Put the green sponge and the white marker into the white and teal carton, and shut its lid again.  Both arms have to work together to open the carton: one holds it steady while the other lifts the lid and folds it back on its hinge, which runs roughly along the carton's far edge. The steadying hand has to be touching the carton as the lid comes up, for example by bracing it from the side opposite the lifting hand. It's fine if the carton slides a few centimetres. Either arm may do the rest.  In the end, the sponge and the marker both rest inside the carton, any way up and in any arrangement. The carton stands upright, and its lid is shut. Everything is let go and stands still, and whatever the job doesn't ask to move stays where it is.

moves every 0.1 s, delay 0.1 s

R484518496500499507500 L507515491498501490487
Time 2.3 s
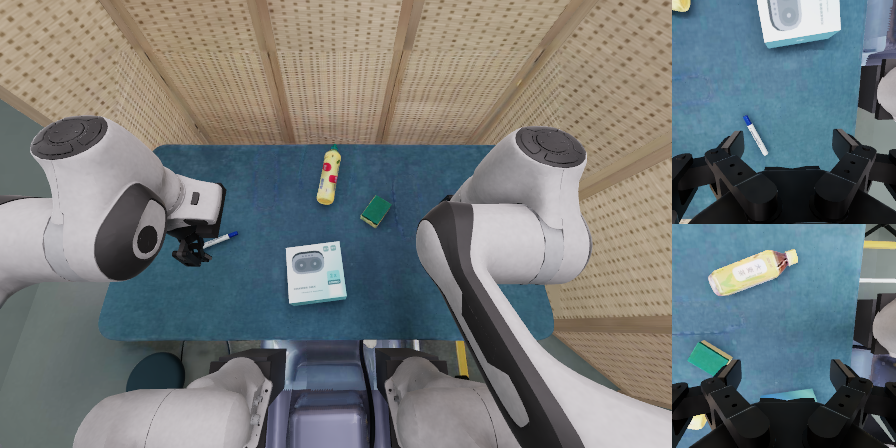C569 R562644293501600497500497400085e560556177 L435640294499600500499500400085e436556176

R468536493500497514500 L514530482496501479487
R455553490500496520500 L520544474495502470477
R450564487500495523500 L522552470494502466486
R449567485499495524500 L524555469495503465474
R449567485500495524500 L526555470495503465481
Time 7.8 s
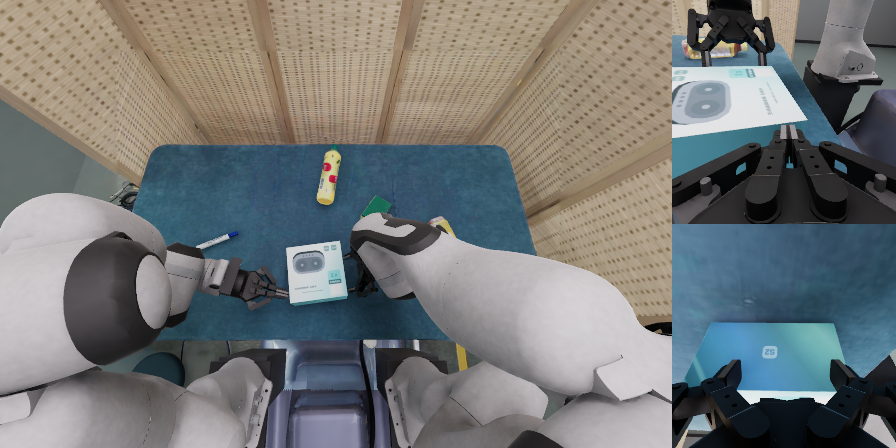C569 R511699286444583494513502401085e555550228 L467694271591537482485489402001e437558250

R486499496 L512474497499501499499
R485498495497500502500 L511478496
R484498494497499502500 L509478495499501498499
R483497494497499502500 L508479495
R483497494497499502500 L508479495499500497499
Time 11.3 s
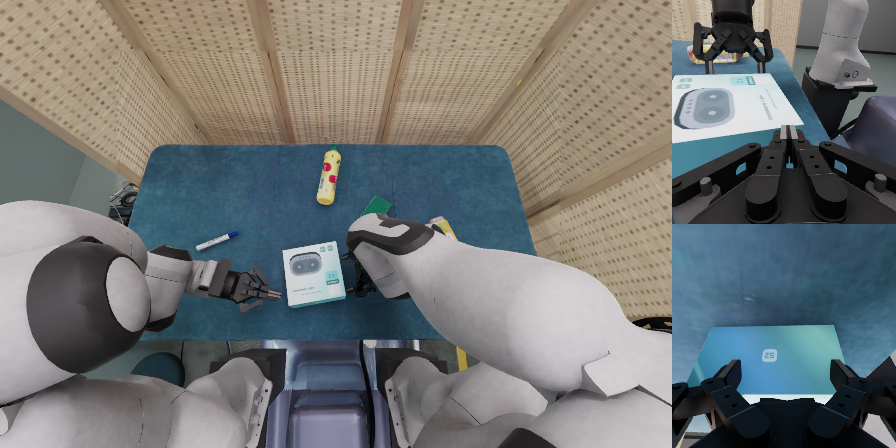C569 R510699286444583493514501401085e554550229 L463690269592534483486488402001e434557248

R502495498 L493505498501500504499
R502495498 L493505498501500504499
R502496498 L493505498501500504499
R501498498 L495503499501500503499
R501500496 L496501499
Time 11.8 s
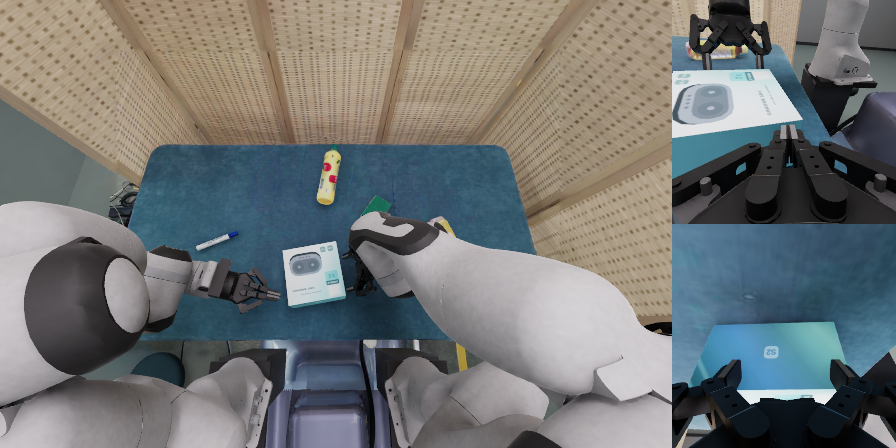C569 R510698286443582493513501401085e555550228 L462691269591536482486488402001e434557248

R501501496
R501501496
R502501496
R502501496
R502501496
R502501496
R501501496
R501501496
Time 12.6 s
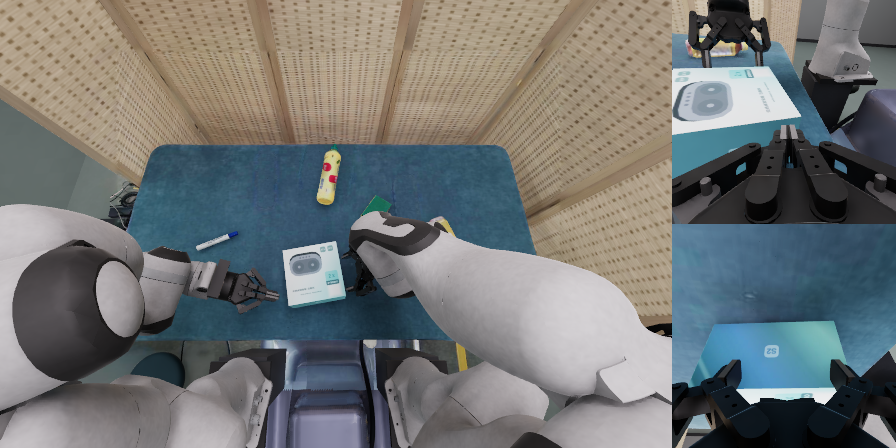C569 R510698286443582493513500401085e555550228 L461691269591538483486488402001e433556246

R501500497
R501500498
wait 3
R501501499500497500500 L508503498500498501499
R502502501500494500500 L515506496500496501499
R499502501500495500500 L519506497500496500499
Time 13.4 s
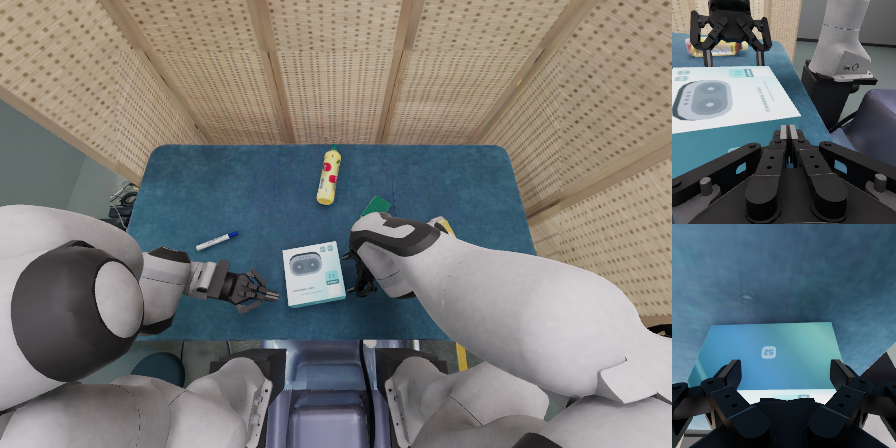C569 R510698285444582492515500401085e556550228 L461692268591538483487488402001e433556246

R495502502 L522504500
R493502503 L519503501
R493502504 L517503502
R490502503 L517503501
R487502503 L518503500
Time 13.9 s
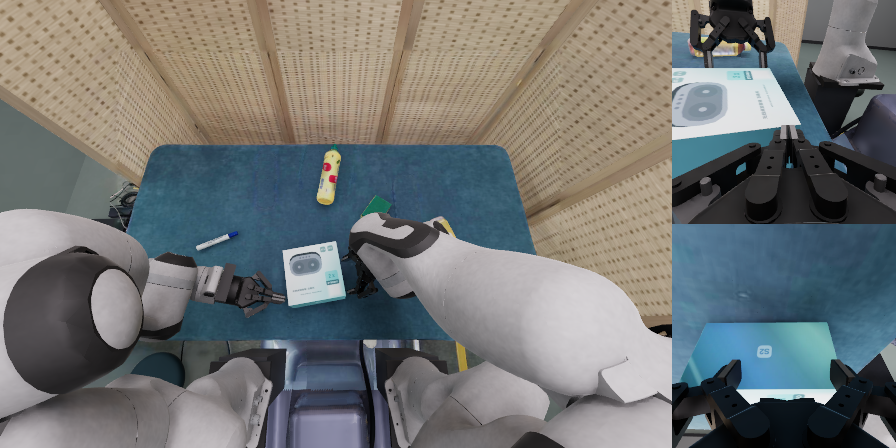C569 R510698284444582490518500402085e556550228 L466692267592537486490487401001e434556245

R487502503 L515503500
R488502504 L512503500
R488502504 L511498501
R487502504 L512494502
R487502504 L512489502
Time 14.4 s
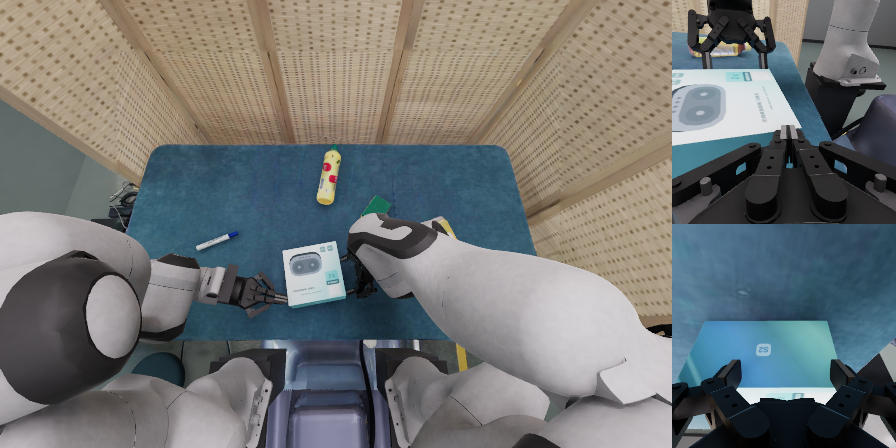C569 R509698284444582489518500402085e555550228 L467692267591538486490488401001e434555244

R487502503 L513485502
R487502503 L513480502500501498499
R487502503 L513478503501501495499
R487502502 L513481502501501495499
R487502502 L512482502501501494499
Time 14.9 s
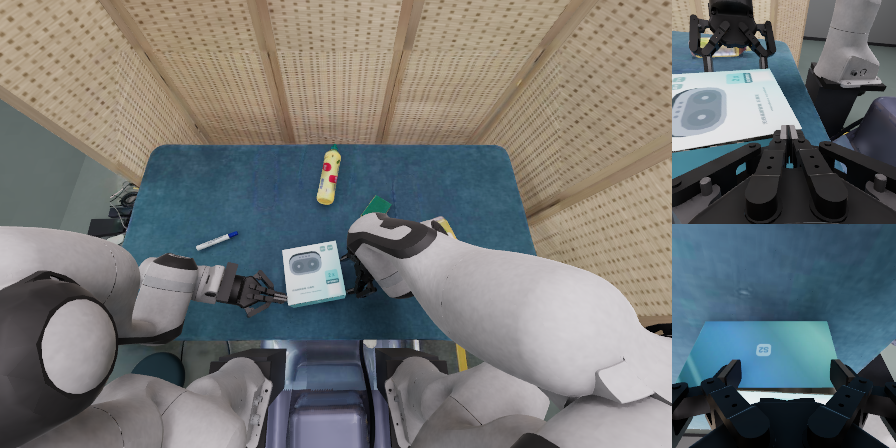C569 R509698284444582490518500402085e555550228 L467689268591539487491488401001e432553238

R487502502 L512482502500501494499
R487502502 L511482502500501493499
R487502502 L511480502500501492499
R487502502 L511479502500501492499
R487502502 L511478502500501492499
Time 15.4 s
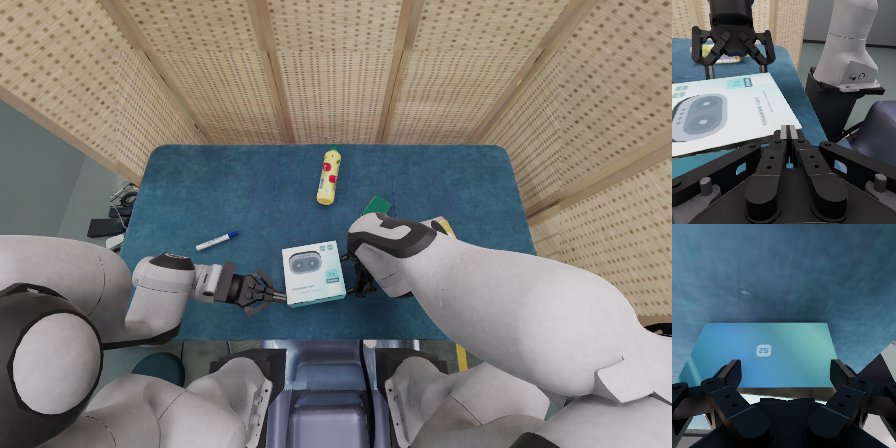C569 R509698284444582490518500402085e555550228 L467687268592537487490489401001e431552236

R487502502 L511481502500501493499
R487502502 L510484502500501494499
R487502502 L510487502500500494499
R487502502 L510489501500500495499
R487502502 L510490501499500495499
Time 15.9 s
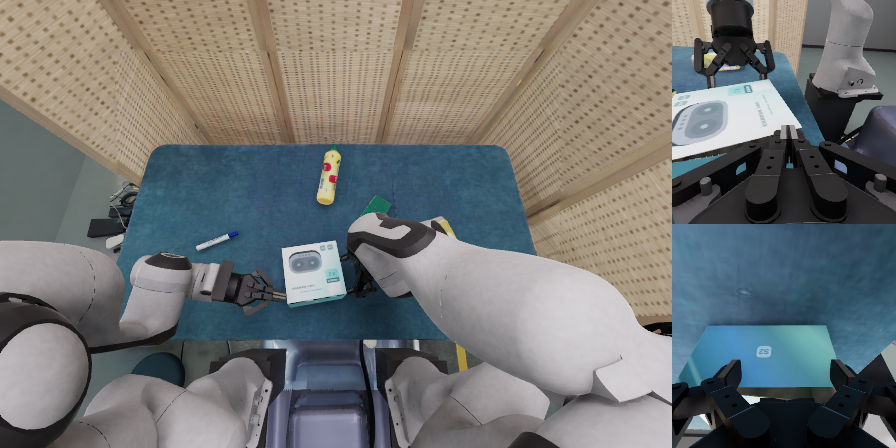C569 R509698284444582490518500402085e555550228 L468684268593535486489490401001e430552234

R487502502 L510490501499500495499
R487502502 L510490501499500495499
R487502502 L510490501499500495499
R487502502 L510490501500500495499
R490502502 L508497501500501495499
R493502503 L507504501500501495499
R495503503 L502508500499500496499
R498503504 L496512500499500498499
R498503504 L486510500499501500499
R498503503 L477507501500501503499
R498503503 L480517501500501506499
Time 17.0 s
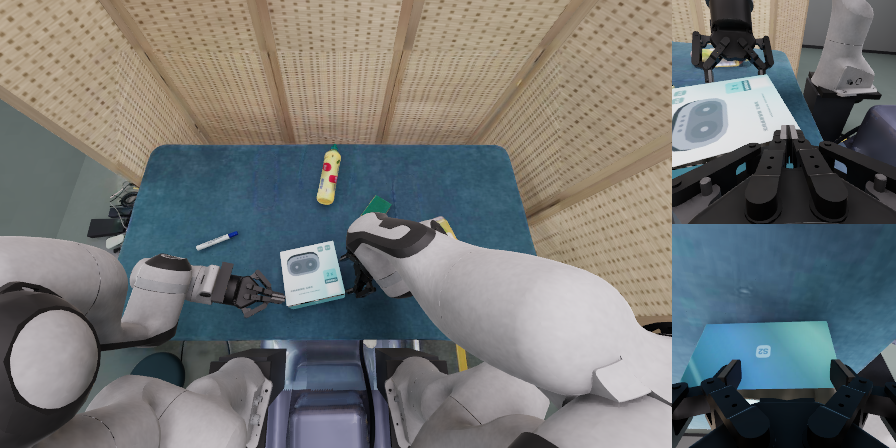C569 R509698284444582490518500402085e555550228 L466686267592536486490488401001e430552236

R498503503 L485529501499500509499
R497503503 L500526501499501507499
R497503503 L511520501498501505499
R497503503 L517514502499502502499
R497503503 L519510502
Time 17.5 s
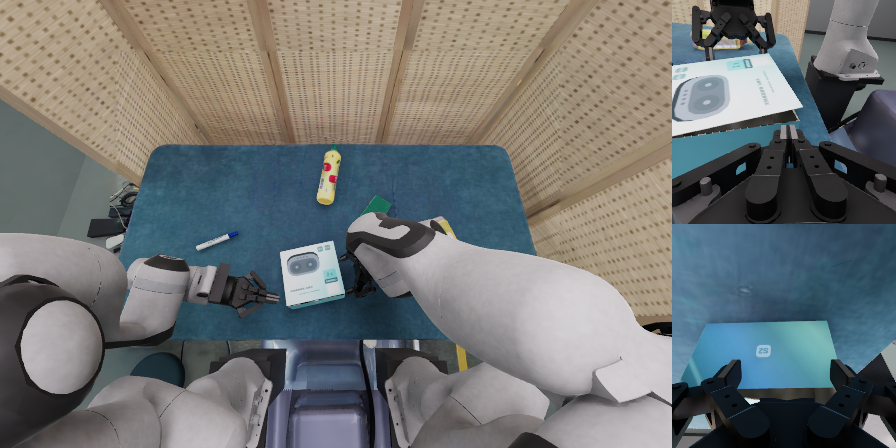C569 R508698284444582489518500402085e555550228 L463691267589543487491487401001e430552237

R497503503 L518503503
R497504503 L516497503
R498504502 L513487507
R499503501 L511477512
R500503500 L510465517500500501499
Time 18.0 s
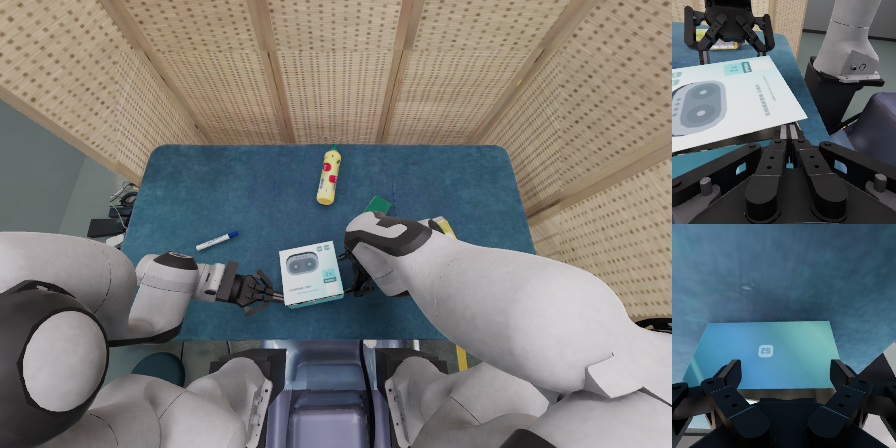C569 R507698285444582490518500402085e554550229 L466690268589543485490486401001e431552235

R499502500 L510455520
R499502500 L508447526501499502499
R499502500 L505442531501499504499
R499502499 L501442539502497506499
R499502499 L500444544502496506499
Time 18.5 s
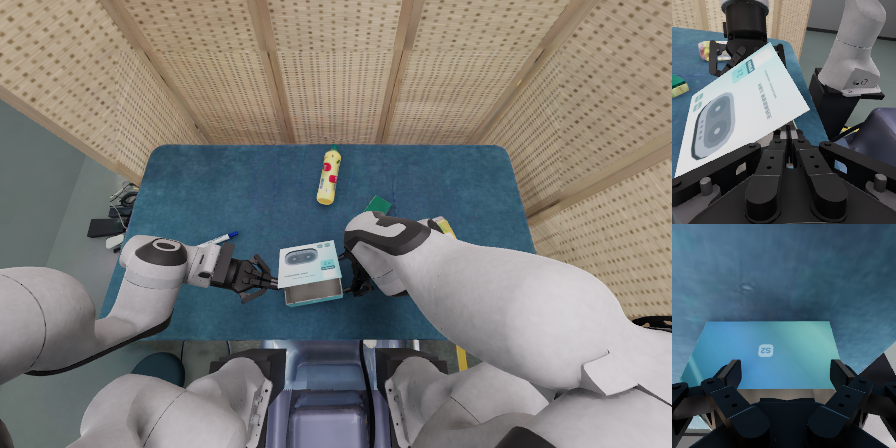C569 R507698285444582490518500402085e554550229 L467675276588546486492485402001e425549217

R499502499 L499452550504494506499
R499502499 L497461554505492507499
R499502499 L497475554506490507499
R499502499 L497483554507488507499
R500502499 L499492550507486506499
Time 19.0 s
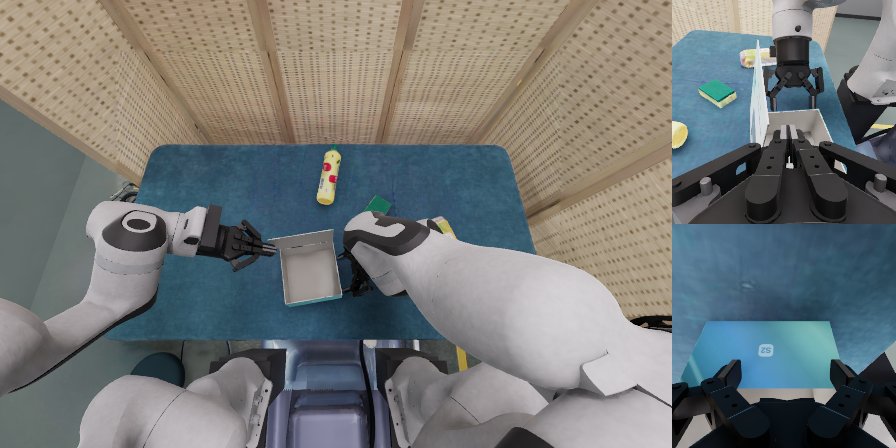C569 R507698285443582490518500402085e554550229 L464659295584554499504492400001e422550203

R500502499 L501497546508486505499
R501502499 L504499531505490503499
R501502500 L506500518503495501499
R516494505 L487501495
R532486510 L467502478500500501499
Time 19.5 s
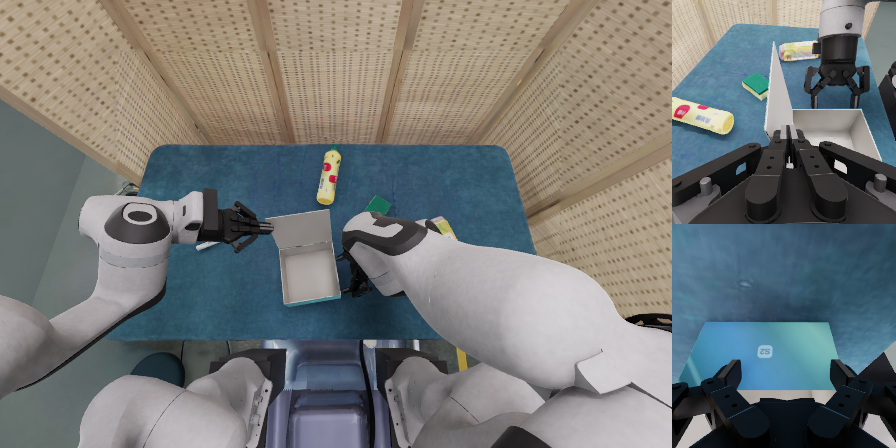C569 R506698285444582489518499402085e554550229 L461658307580559515519499402001e423550202

R552477521 L449512479497498510514
R565467530 L442518484495496517508
R565464542503496497500 L447524497492495524515
R559465549506490493500 L454530508491494529507
R542473551508483488500 L459535515489494531516
